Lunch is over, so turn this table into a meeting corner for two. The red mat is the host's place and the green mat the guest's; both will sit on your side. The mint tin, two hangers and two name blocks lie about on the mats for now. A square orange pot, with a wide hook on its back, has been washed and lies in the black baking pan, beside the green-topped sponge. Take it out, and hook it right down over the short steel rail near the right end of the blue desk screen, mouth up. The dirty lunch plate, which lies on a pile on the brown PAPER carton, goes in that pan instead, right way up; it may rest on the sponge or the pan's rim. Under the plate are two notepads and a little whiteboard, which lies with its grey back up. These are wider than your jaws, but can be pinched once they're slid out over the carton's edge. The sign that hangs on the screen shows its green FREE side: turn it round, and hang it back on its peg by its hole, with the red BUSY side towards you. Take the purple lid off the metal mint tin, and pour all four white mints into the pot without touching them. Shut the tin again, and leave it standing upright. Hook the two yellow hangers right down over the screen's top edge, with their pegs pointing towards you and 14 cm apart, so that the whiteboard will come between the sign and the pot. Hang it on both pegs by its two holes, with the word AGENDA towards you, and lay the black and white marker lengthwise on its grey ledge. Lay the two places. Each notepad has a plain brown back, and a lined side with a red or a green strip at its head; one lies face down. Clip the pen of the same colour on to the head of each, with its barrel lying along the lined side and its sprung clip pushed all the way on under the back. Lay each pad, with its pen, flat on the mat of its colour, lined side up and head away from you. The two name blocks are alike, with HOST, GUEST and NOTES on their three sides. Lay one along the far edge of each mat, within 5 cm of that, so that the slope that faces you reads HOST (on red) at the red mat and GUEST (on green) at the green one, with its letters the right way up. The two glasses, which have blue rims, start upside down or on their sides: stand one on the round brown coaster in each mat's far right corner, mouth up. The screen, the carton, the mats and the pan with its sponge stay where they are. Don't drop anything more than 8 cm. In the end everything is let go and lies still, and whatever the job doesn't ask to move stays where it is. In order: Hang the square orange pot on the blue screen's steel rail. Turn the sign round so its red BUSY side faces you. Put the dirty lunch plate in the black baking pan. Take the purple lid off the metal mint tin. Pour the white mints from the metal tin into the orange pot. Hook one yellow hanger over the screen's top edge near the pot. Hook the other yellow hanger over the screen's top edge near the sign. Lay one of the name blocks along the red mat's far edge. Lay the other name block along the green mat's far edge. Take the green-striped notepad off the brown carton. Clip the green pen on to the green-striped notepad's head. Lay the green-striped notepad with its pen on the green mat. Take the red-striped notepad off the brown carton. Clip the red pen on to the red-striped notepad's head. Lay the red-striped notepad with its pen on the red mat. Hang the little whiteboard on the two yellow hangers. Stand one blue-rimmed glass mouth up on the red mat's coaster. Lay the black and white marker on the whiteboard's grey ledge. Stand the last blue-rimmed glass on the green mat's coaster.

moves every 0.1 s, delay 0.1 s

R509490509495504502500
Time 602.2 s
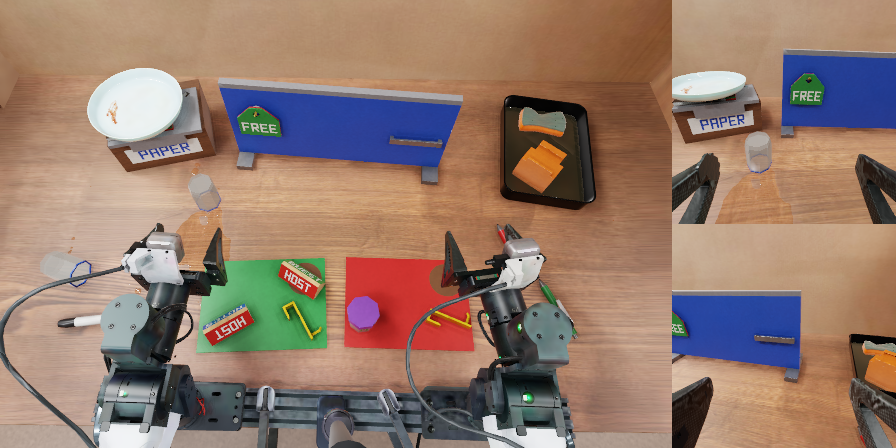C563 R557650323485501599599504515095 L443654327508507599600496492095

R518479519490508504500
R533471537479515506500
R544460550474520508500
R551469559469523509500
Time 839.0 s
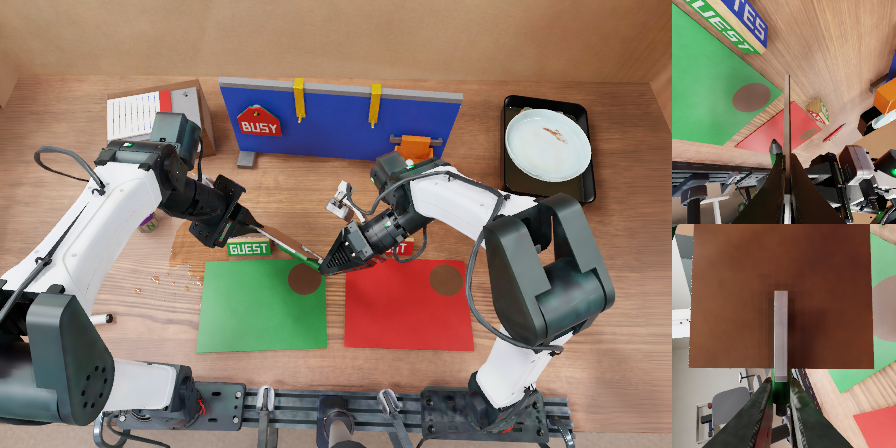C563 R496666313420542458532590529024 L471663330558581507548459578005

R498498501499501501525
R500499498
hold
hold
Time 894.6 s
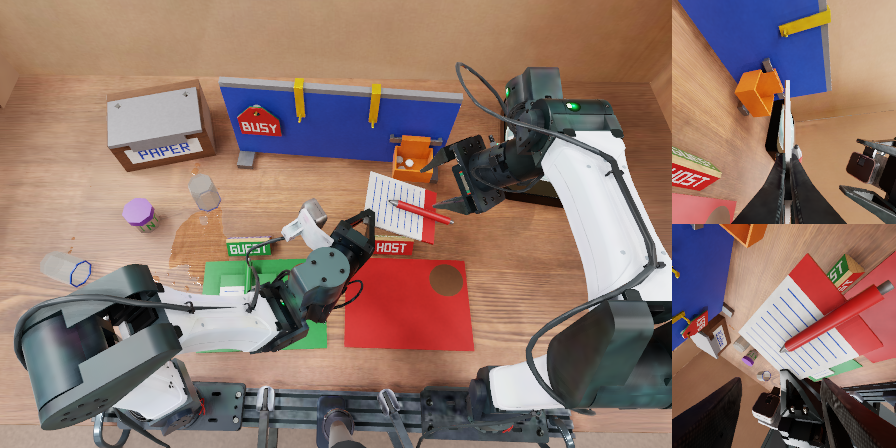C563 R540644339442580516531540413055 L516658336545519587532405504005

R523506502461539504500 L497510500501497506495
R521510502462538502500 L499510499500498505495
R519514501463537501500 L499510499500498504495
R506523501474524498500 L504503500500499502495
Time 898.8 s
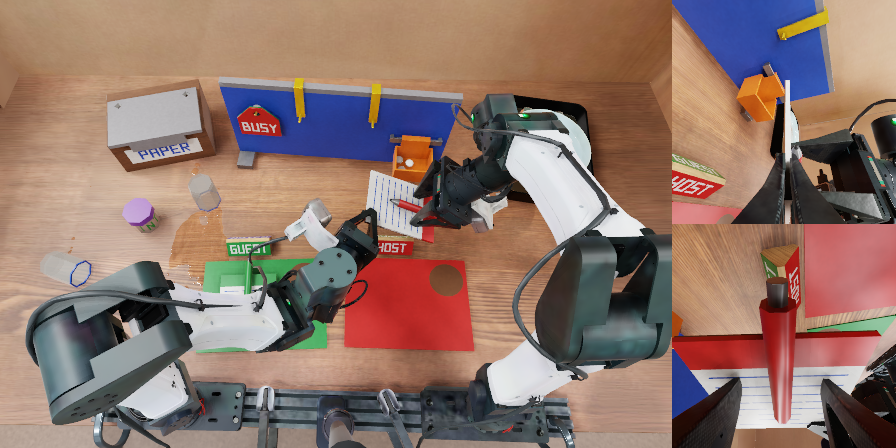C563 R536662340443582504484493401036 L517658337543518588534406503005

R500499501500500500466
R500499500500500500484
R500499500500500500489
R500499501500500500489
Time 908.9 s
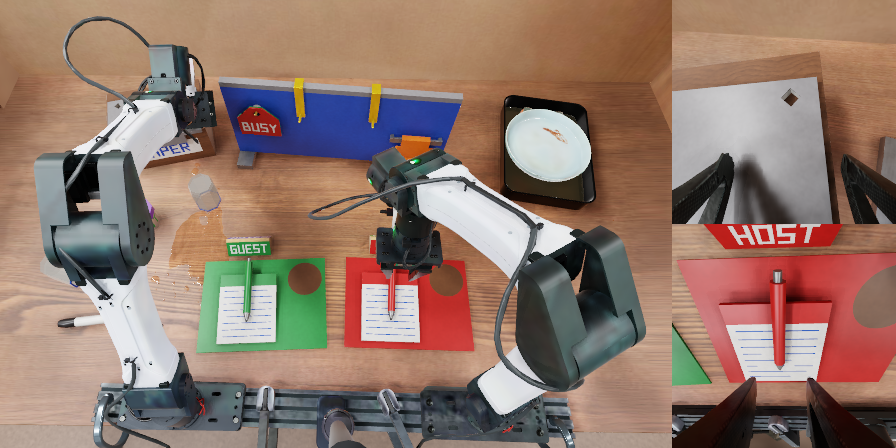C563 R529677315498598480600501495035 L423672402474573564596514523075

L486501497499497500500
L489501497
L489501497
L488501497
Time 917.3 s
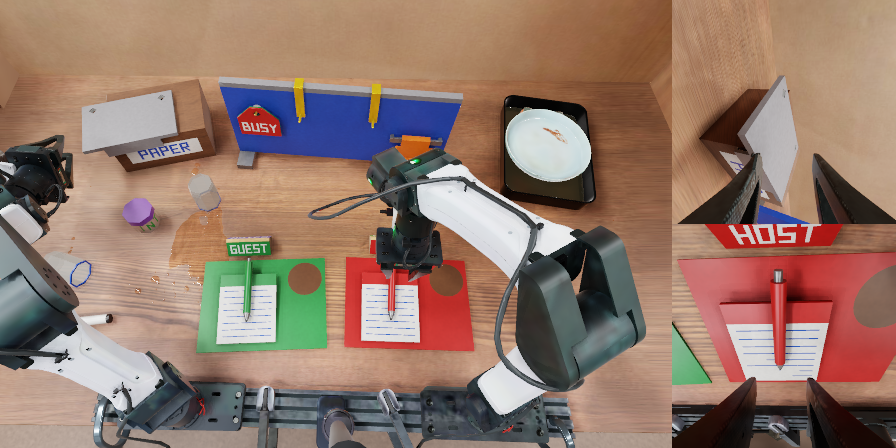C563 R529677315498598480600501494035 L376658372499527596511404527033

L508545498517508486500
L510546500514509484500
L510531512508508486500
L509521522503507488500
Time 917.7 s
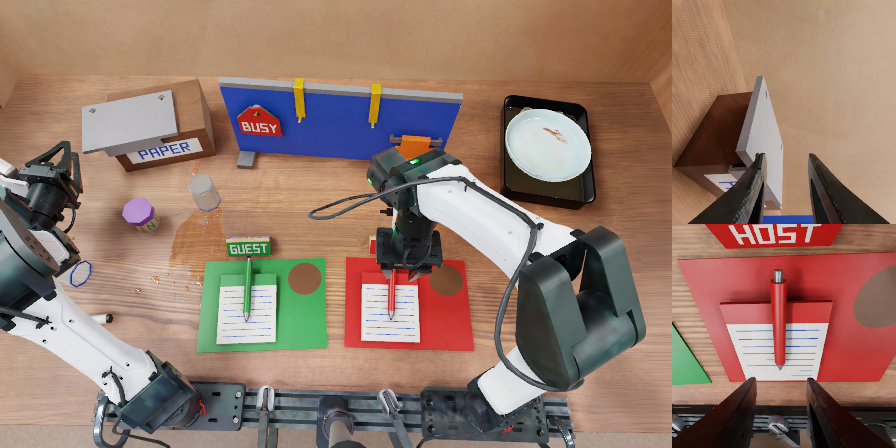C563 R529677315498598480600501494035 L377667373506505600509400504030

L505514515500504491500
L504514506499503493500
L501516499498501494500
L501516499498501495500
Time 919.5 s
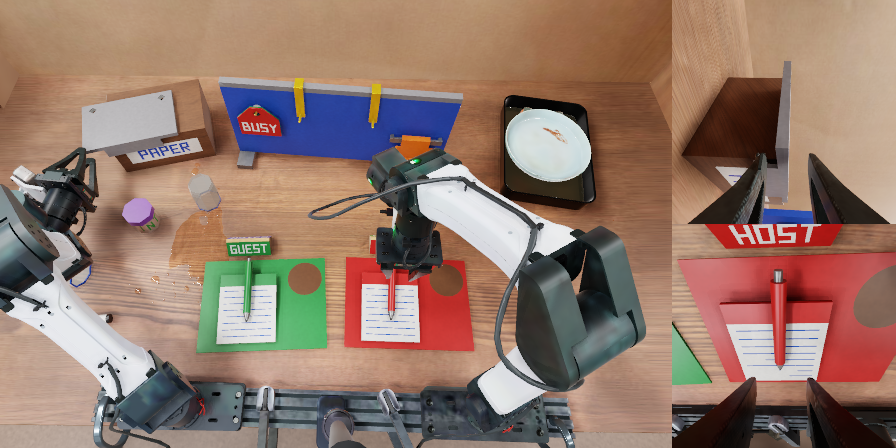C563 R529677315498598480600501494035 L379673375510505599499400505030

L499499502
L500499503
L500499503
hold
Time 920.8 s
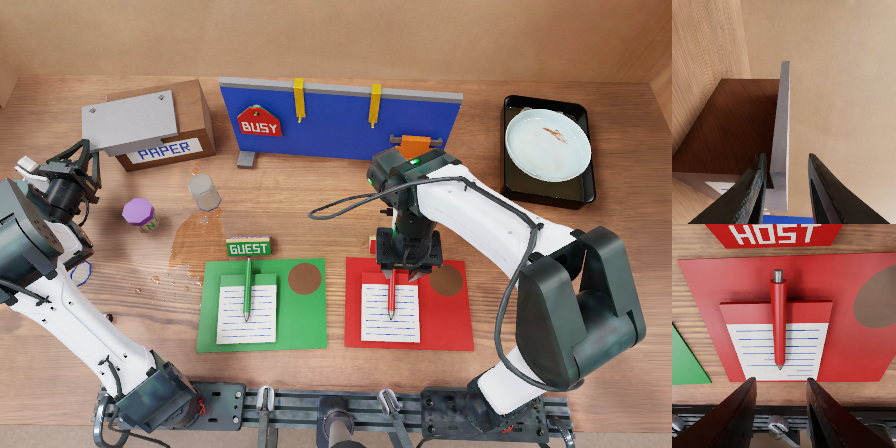C563 R529677315498598480600501494035 L379672381512505599500400505030

L498502509
L499501509
L499501510
L498501507
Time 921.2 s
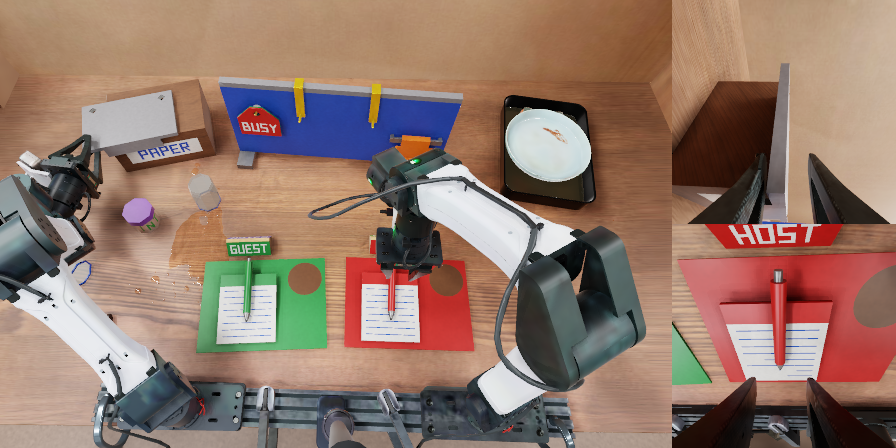C563 R529677315498598480600501494035 L379672384512505599500400505030

L498502504
L498502502
L498502501
L498502501
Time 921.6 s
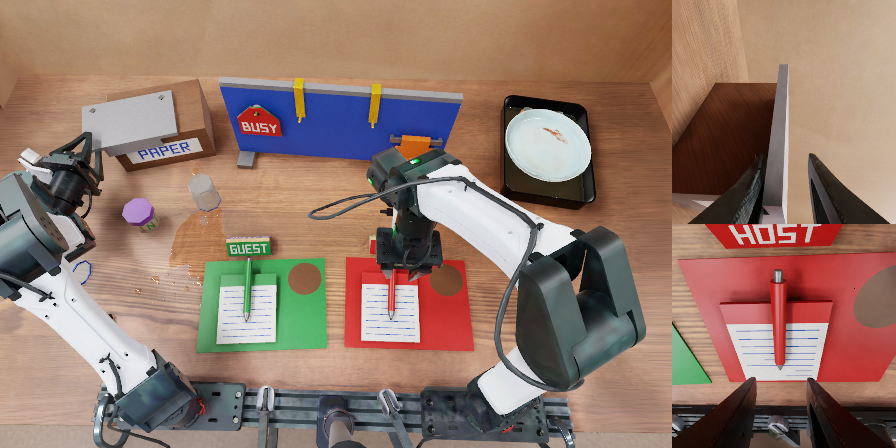C563 R529677315498598480600501494035 L379672384511505599500400505030

L499502501
hold
hold
hold
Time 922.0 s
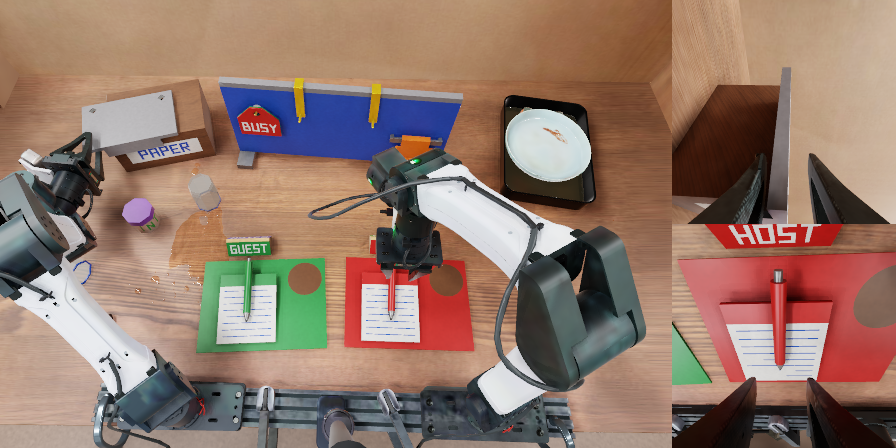C563 R529677315498598480600501494035 L379673385510505599499400506030

L500500500500500501469
L500500500500500501469
L500499500500500501491
L500499500500500501491
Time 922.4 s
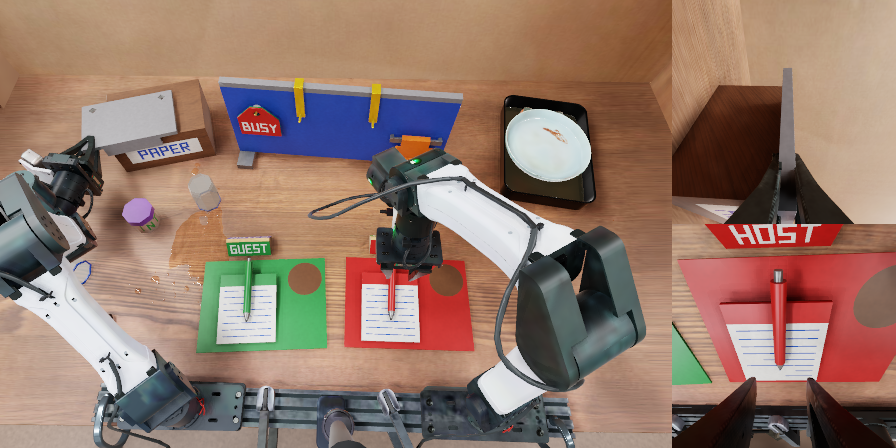C563 R529677315498598480600501494035 L379673385510505599499400506009

L500499500501500501491
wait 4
L500488492500500500491
L500477483499500499491
L504460478499501502491
L508445476501502506491
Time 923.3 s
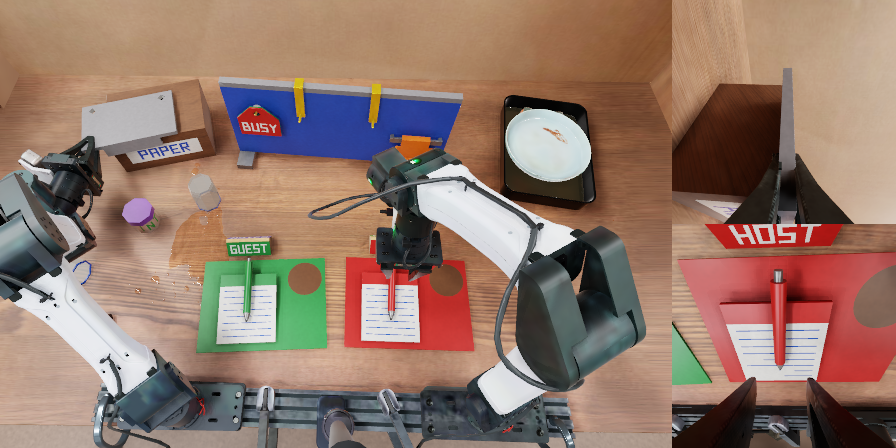C563 R529677315498598480600501494035 L380672383509509599497401510009

L517430469504505515491
L527425462506509521491
L538428456507512526491
L544433455507514530491
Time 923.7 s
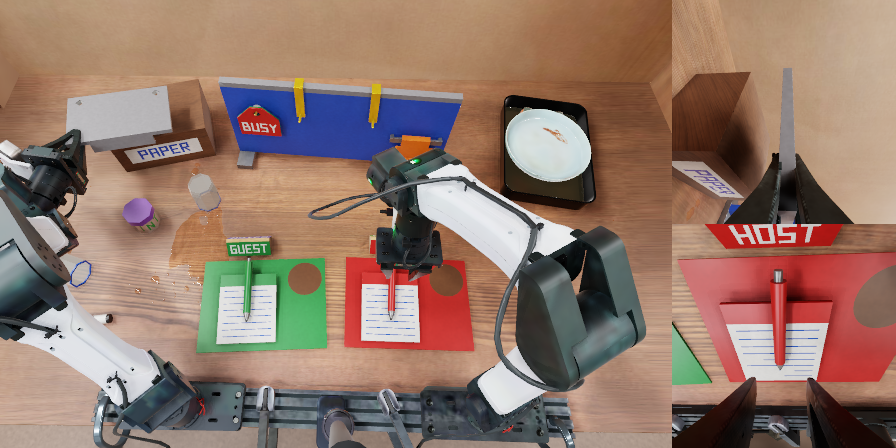C563 R529677315498598480600501494035 L384652373512508599512401507009

L550440454507515533491
L553443454509516536491
L556446455511517538491
L558450455512518539491
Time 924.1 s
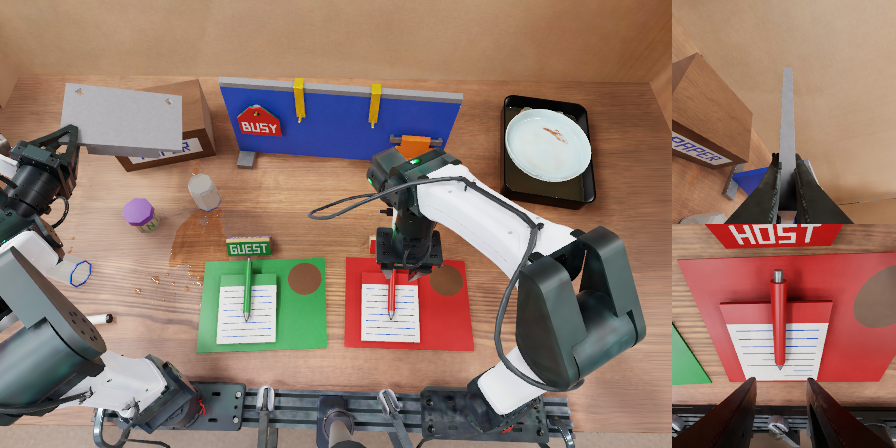C563 R529677315498598480600501494035 L399634360522508597541409498009

L564447457516520543491
L569442459519522546491
L572449459521522547491
L573454459523522548491
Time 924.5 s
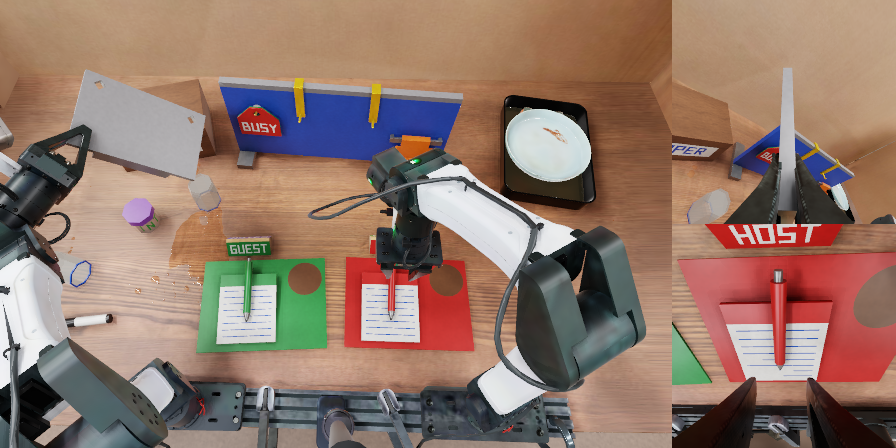C563 R529677315498598480600501494035 L417620347537506593570432477009

L573459460526522549491
L573464461528521549491
L569481466529520547491
L565496471528518544491
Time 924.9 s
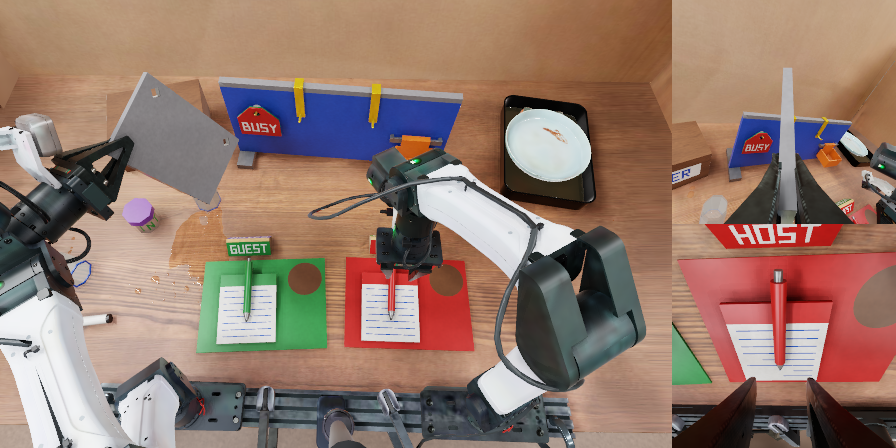C563 R529677315498598480600501494035 L440610335554505584583476449009

R509495510502504500500 L564507476529517542491
R519490520504509500500 L562516480529515540491
R534484537506516499500 L559520486532513539491
R544481547507520499500 L556522490534511538491
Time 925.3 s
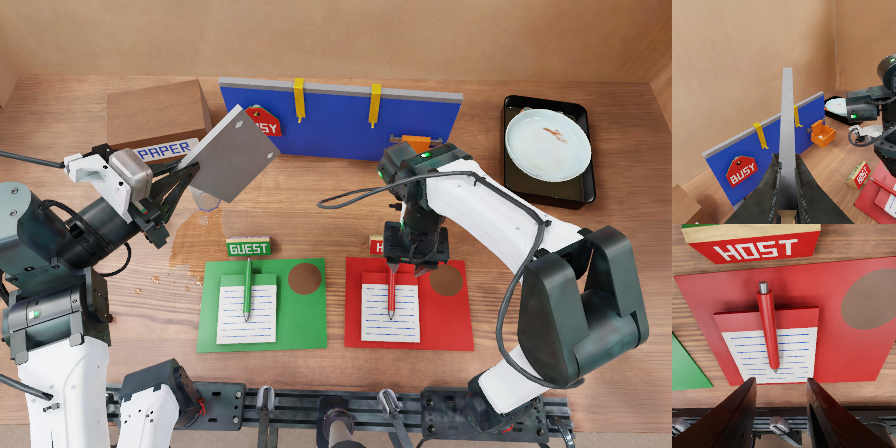C563 R534675320495598482599502484035 L464612325572504569566527430009

R551478554509522498500 L554532497535510536491
R553478555509521497500 L553541504535508534491
R532463533509510497500 L551549508535507532491
R511448511509500497500 L549554509535506531491
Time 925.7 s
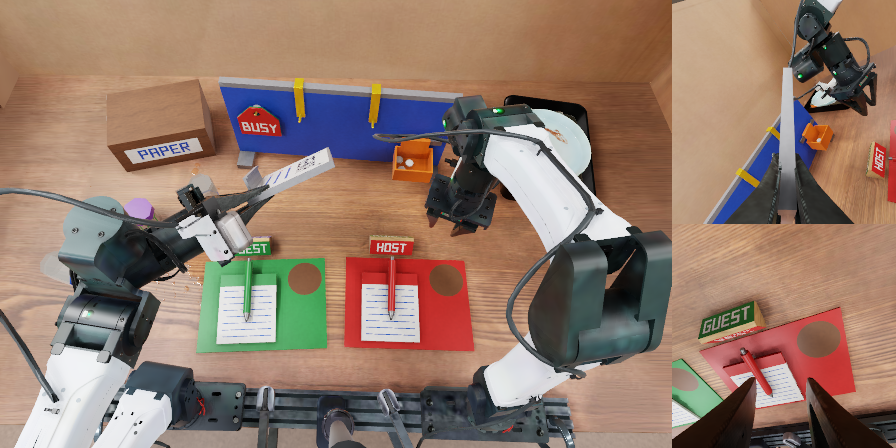C563 R552664336493600495591505459035 L487621322584503555537570439009

R486436496511490498500 L546556510535506528491
R473428493514484498500 L544556509536507526491
R455438498514481498500 L542558510534507524491
R446452506513480498500 L540561509532508523491
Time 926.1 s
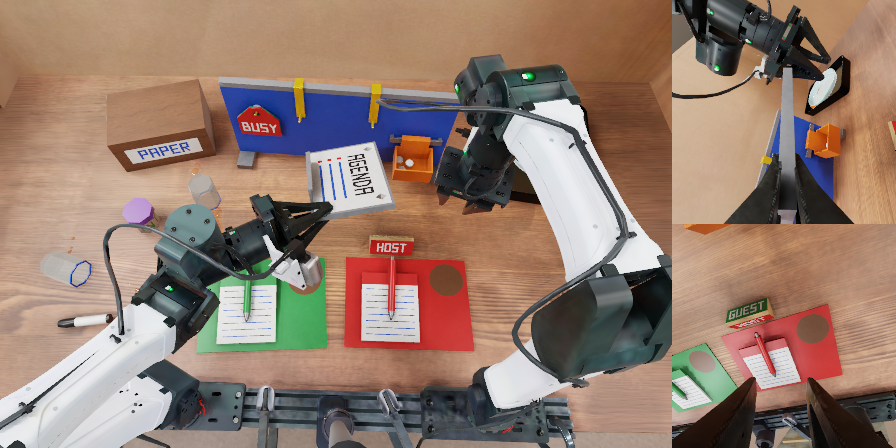C563 R544641334494600506596508472035 L505639325589504546512594468009

R434475517513481498500 L539553512532508518491
R428494526512482498500 L539546515531510514491
R439521529508485497500 L530541514523507512491
R453537528505488496500 L523530514518505509491
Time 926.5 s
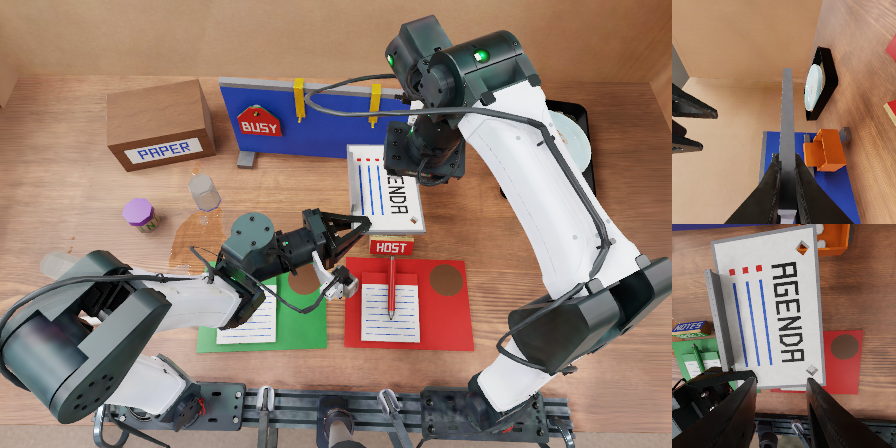C563 R521634340489597520599512497035 L518659330592507539495600495009

R477536523503494496500 L513510508513503504491
R492535515501497495500 L506499506508501501491
R500527508499498495500 L502491502505501499491
R502521503498499495500 L502488502504501498491
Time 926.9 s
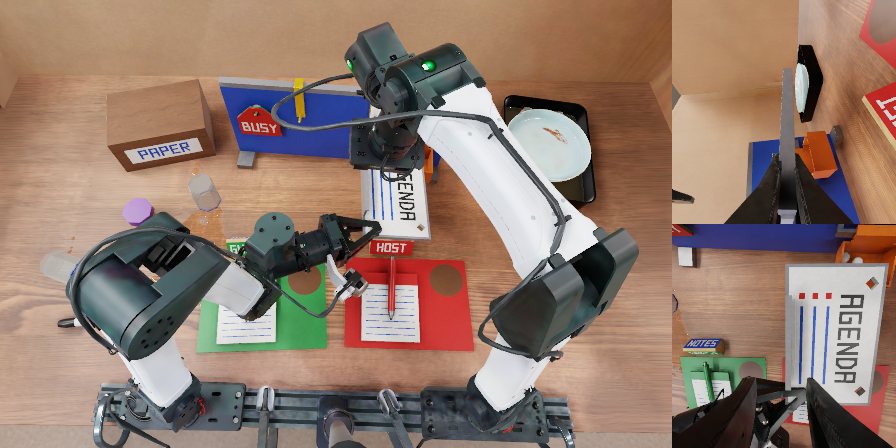C563 R515640347487596526599513501035 L521665332592508538490599503009

R502516501498499496500 L501488501504501498491
R502515501498499496500 L501489501503501498491
R502514501498499496500 L501489500503501498491
R501514501498499496500 L501489500503501498491
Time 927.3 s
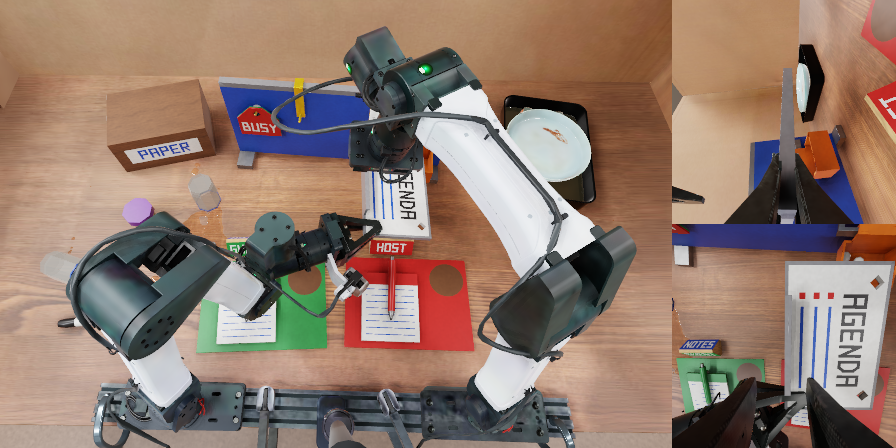C563 R515641347488596525599512501035 L521665332592508538490599504009

R501512501498499496500 L501490500503501498491
R501510501498499497500 L501491500502501498491
R500507501 L500492500
R499504500 L500494499
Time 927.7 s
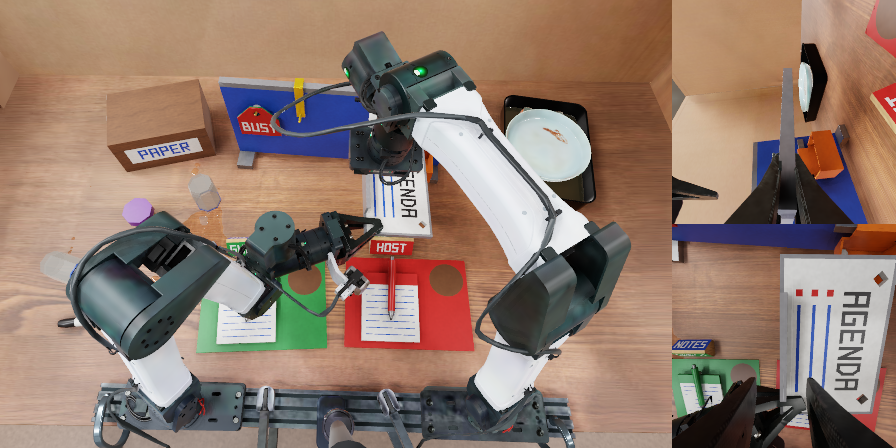C563 R515644347491597524600509502035 L522664332592507538491599505009

L500494499
L500495499
L500497499
hold
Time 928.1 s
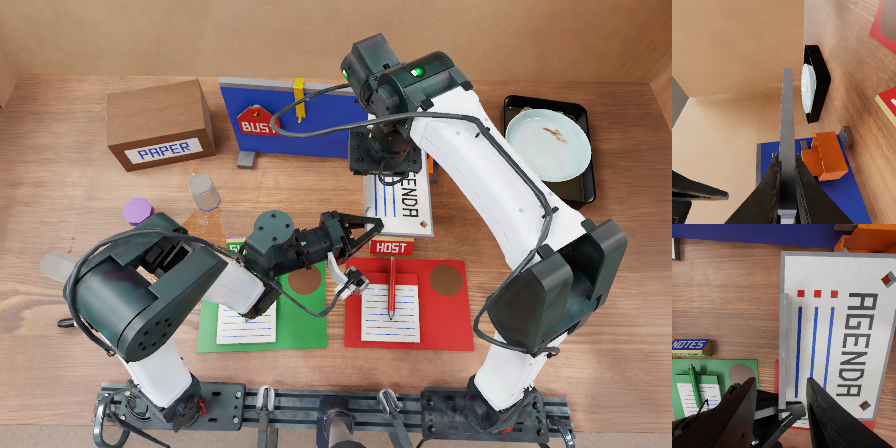C563 R515644347491597523600509502036 L522662332593506537492599506009

hold
hold
R501510504499502502500
R503520508498504504500
R503526507497503503500
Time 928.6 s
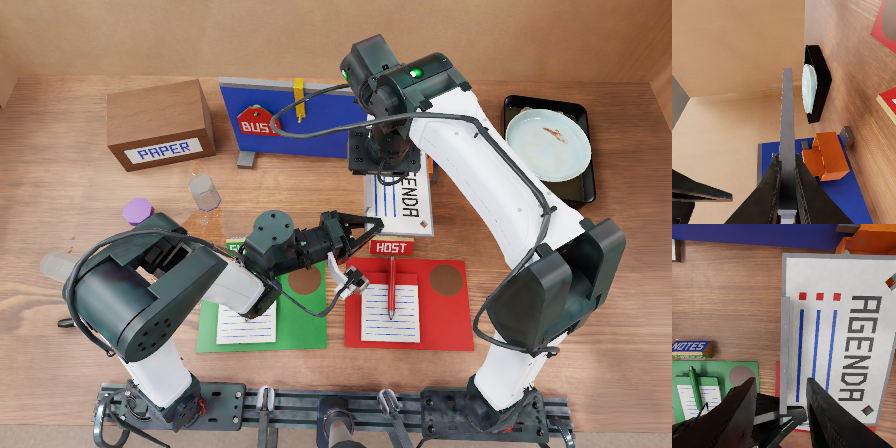C563 R515647349491597524600509502036 L522662332593505537492599506009

R501525504497503503500
R498521503497502503500
R498520502497501503500
R497514500498500502500
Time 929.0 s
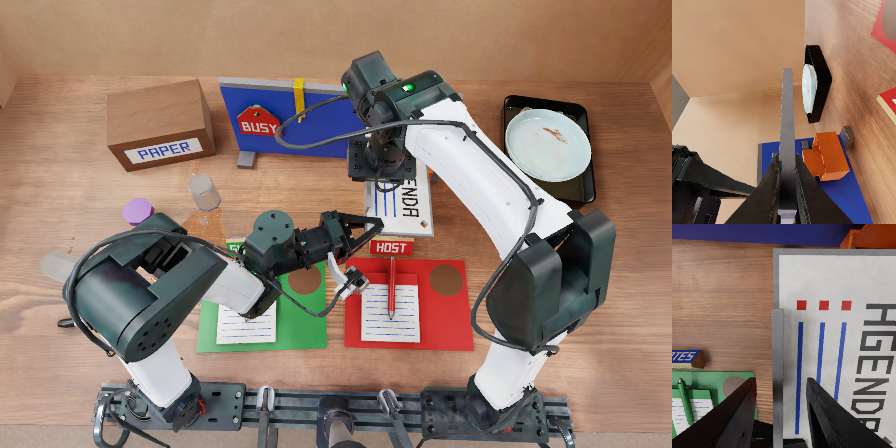C563 R515655351491597524600509501036 L522662332593505537492599506009

R496509498
R497504498
R498502499
R499502499
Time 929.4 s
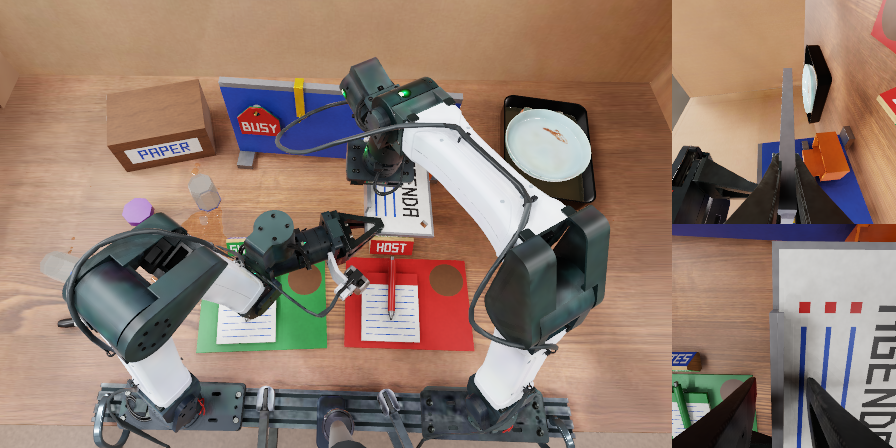C563 R515656351491597523600509501036 L522662332593505537492599506009

R498502499
R498502499
R498502499
R499502499
hold
R499500499500500501465
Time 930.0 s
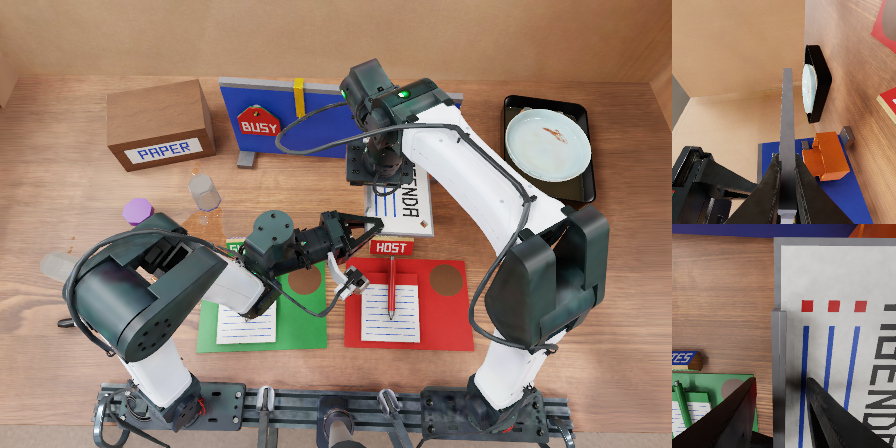C563 R515657350490597522599510501036 L522662332593505537492599506009

R499500500500500500465
R500499500500500500488
R501499500500500500494
R501499500500500500494
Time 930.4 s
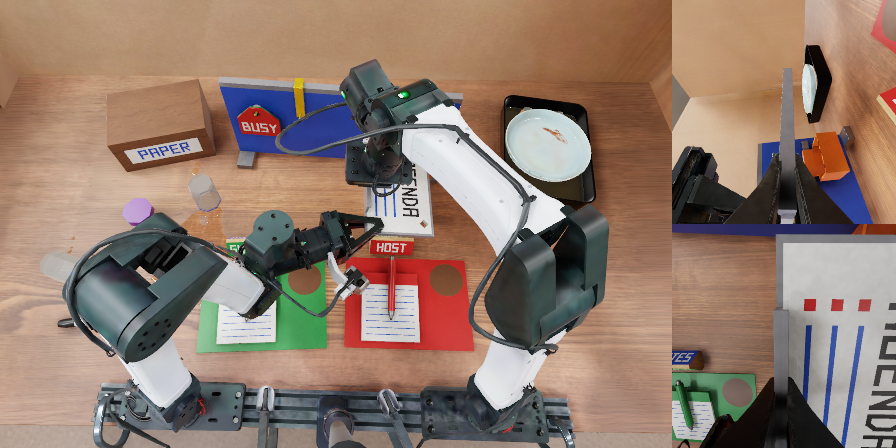C563 R514657350489597522599511500007 L522662332593505537492599506009

R500499500500500500494
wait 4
L500500500500500500540
L500500500500500500540
L500502500500500500540
R500498501 L500505500499500501540
R500498501 L500507500498500501539
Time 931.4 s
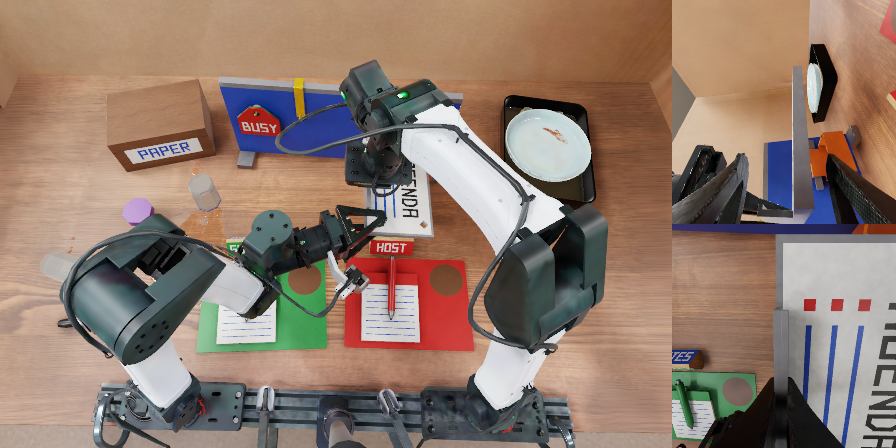C563 R514658350489597522599511501007 L522660332593503537494599508075

R500498501 L500507500498500502519
R500498501 L500507500
R500498501 L500507500
R500498501 L500505500
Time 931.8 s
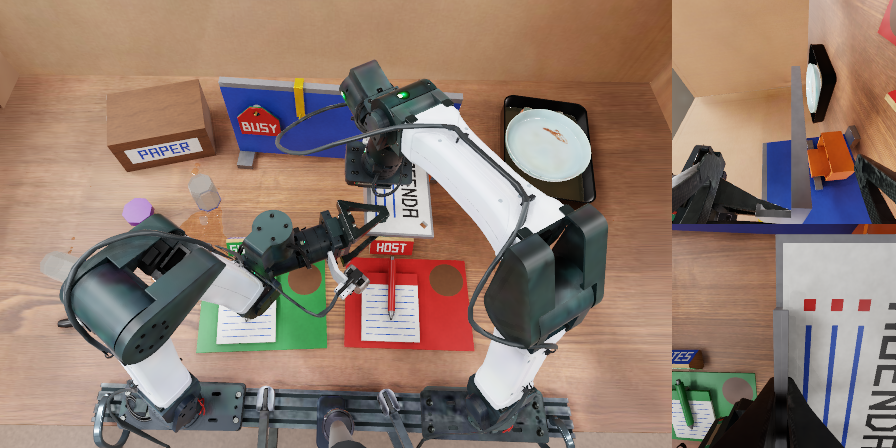C563 R514658350489597522599511500007 L522661332593504537493599508094

R500498500 L500505500
R499498500 L500504500
R500498500 L500504500
R500498500 L489505498499498501500
R500498501 L478506495498497501500
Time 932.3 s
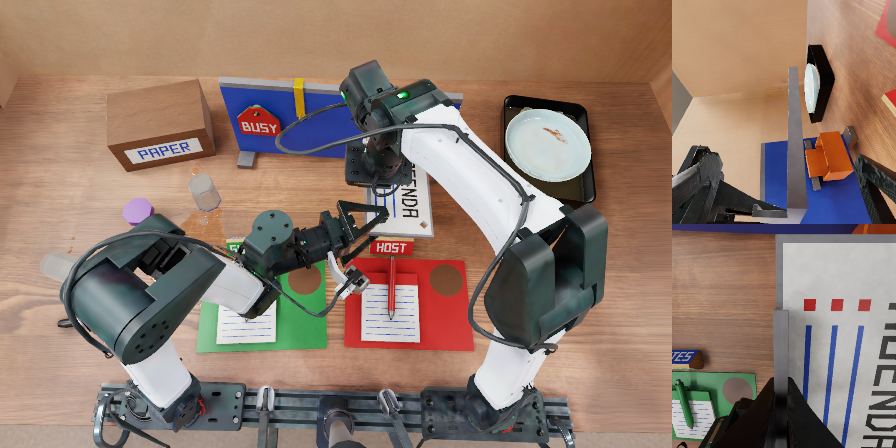C563 R514658350489597522599511500007 L522661332593505537492599507094

R500498500 L470505489498497501500
R500498500 L468496486
L461489482500500497500
R500498500 L453490480497501497500
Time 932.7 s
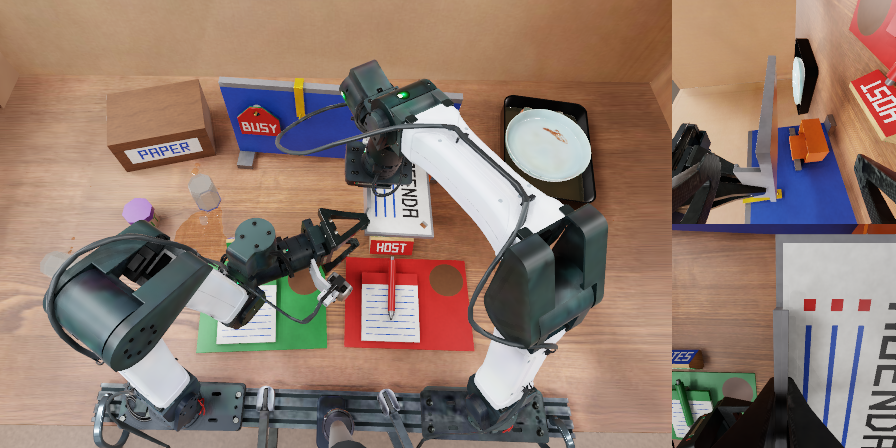C563 R514658350489597522599511500007 L510665330590509542489599501094

R499496494507492498494 L451480498494499495500
R499494487514483495494 L456470515493499493500
R503499482521473491494 L459467523490497491500
R506502480526467486494 L461466526488497490500
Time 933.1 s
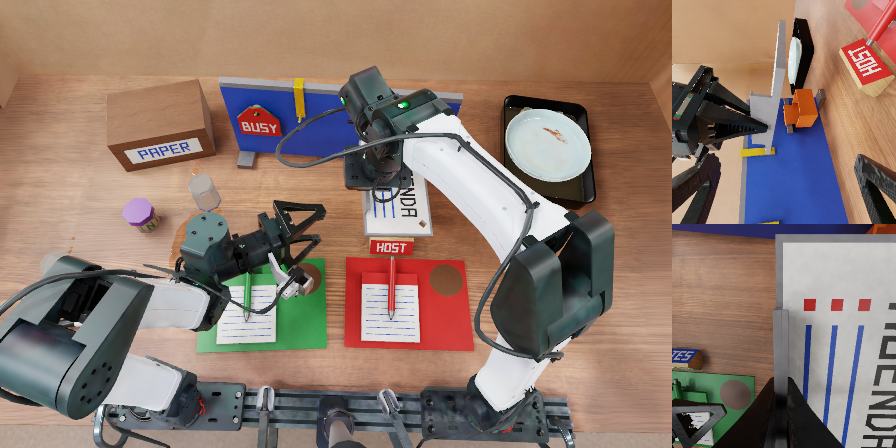C563 R512658348486594531599510513007 L493662335587512548492599489094

R509508485529465481494 L462466526485495489500
R510513487529465477494 L463466527483493489500
R508516491530466473494 L463464530482489488500
R506515494531468471494 L462462533481486487500
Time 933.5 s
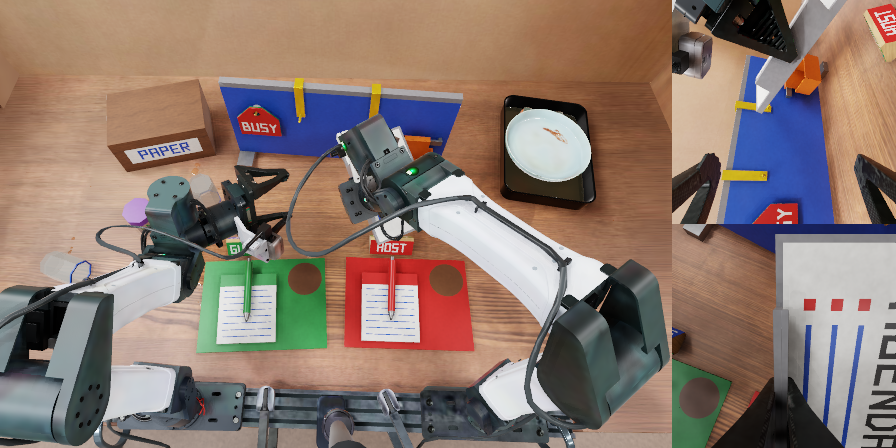C563 R511661345483582554588488547007 L479656346581518555503594465094

R503515498532470468494 L476462529479485486500
R503515501533472466494 L491463524479485485500
R500521505532475463494 L502464519479482485500
R499527507531478460494 L506466518478479485500
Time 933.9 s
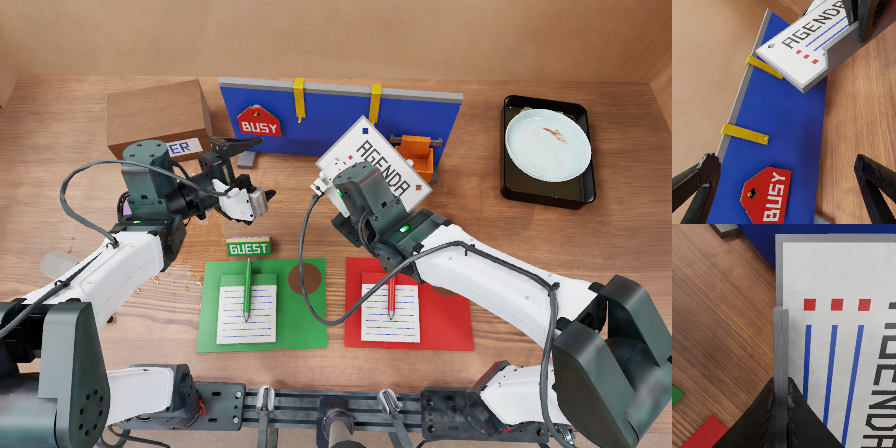C563 R507665346480563575563450559007 L474649355575526561520579442094

R495529513531482457494 L512469514479478485500
R493536515530486454494 L514471513481476485500
R486527524531491455494 L517476509486479488500
R478517531531495457494 L518479506490483490500
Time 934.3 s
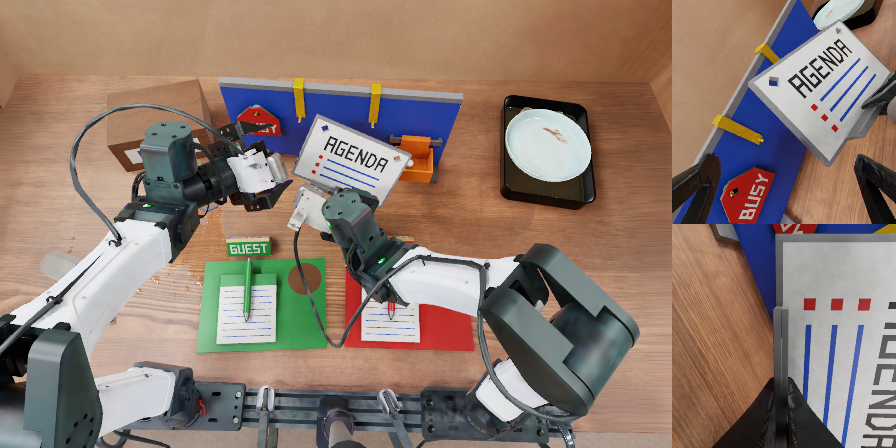C563 R499670354481536591533415541007 L481645356567535566538559429094

R488517533521499465494 L510481505496487493500
R497513535513501475494 L502481505500491495500
R504509529508502486494 L497481505502493496500
R507509526505502493494 L498481503504496497500
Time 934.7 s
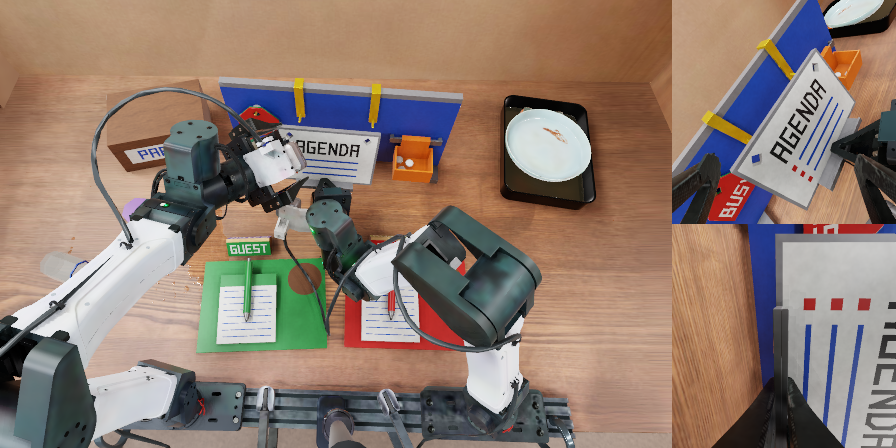C563 R496677364486525596506404526007 L484645357562537569547553429094

R508514513501502495494 L500483503504498498500
R508517503498500496494 L503486503504500499500
R505511500 L503488502503501499500
R504508500 L502489502503501499500
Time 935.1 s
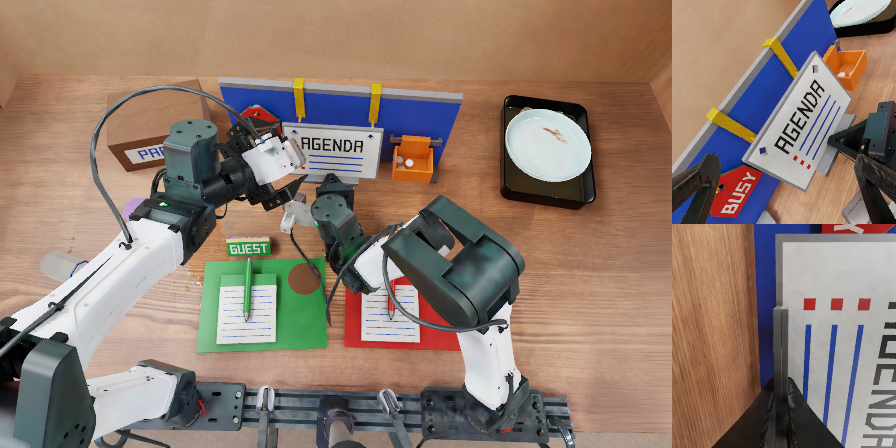C563 R498680366489526596502404527007 L484644358561537570548552430094

R504508499 L502490502503501499500
R504507499 L502490501503501499500
R504507499 L502490501503501499500
R504508499 L502491501503501499500
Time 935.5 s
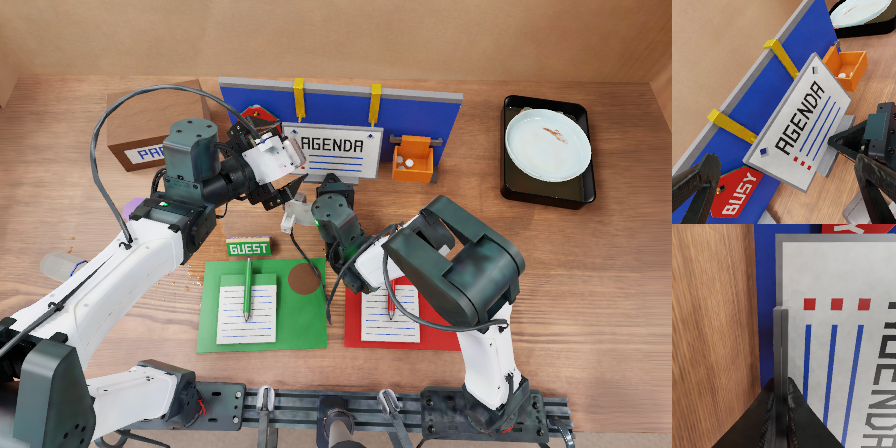C563 R498680366488526596502404526007 L484644358561536570548553430094

R504508499 L502491501
R504507498 L502493501
R503504498 L502495500
L501497499
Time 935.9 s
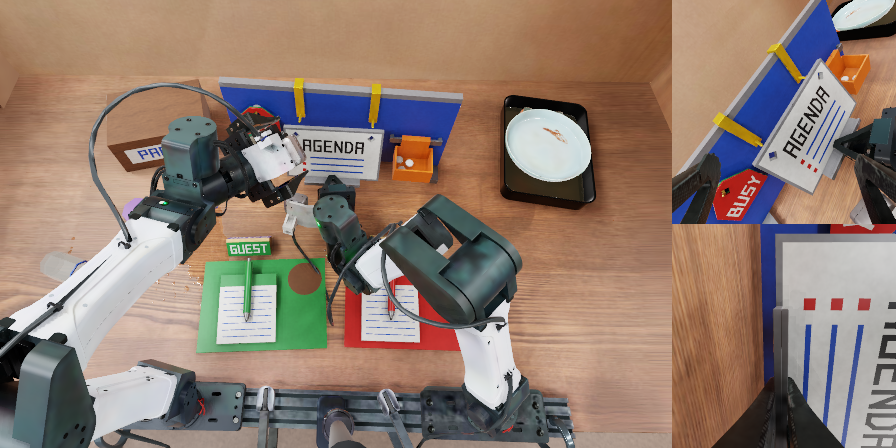C563 R499682366489527596501404527007 L484642358562535571549554431094

L501498499
L501498499
L501498499
hold
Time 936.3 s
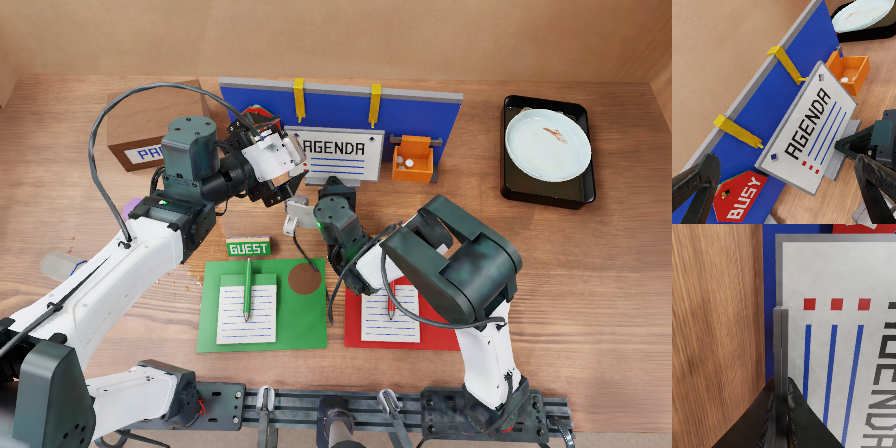C563 R499682366489527596501404527007 L484642358562535570548554431094

hold
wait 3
R500500503
R500499505500501500494
R499499508
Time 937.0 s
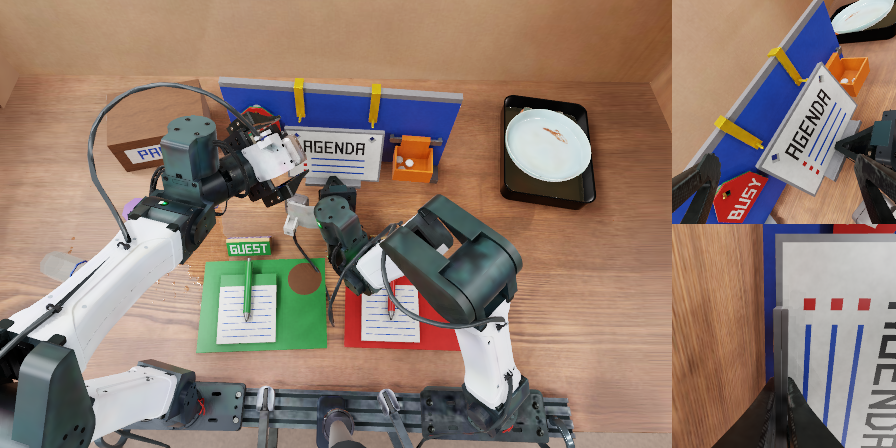C563 R499682366489527596501404527007 L484642358562534570548554431094

R498499509501501501494
R496498511
R495495512502501502494
R493491514503501503494
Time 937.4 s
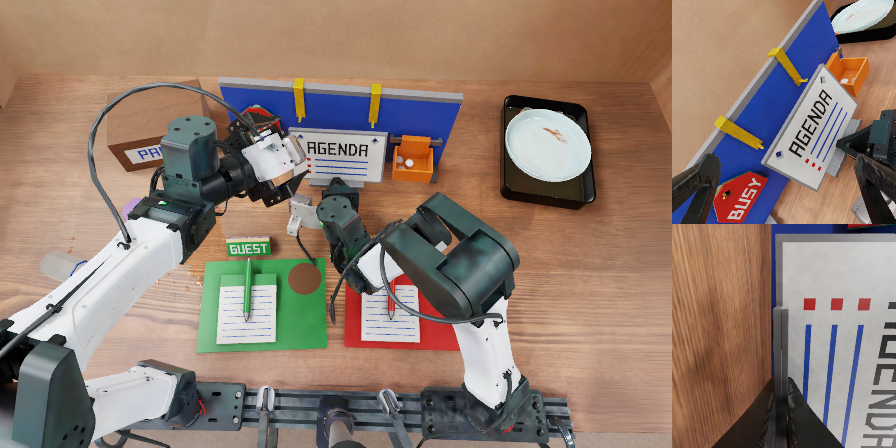C563 R501685367491529595500404529007 L484642358562534570548554431094

R492489514503501503494
R492490512503501503494
R493490510503500502494
R493491508
